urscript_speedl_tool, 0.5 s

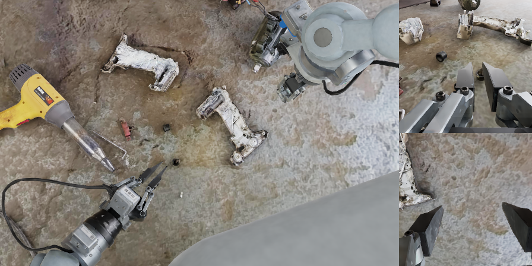R 195 1054 297, 1 100 0, 86 -1 51, 66. L -77 1140 158, 62 31 72, 76 0 -65, 12. Camera 1189, 0 98 20, 100 0 0

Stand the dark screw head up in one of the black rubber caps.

speedl(in_tool([-0.003, 0.013, -0.008, 0.00, 0.00, 0.00]), a=5) # right
rq_move(87) # right
speedl(in_tool([0.050, -0.112, -0.221, 0.00, 0.00, 0.00]), a=5) # left
rq_move(223) # left
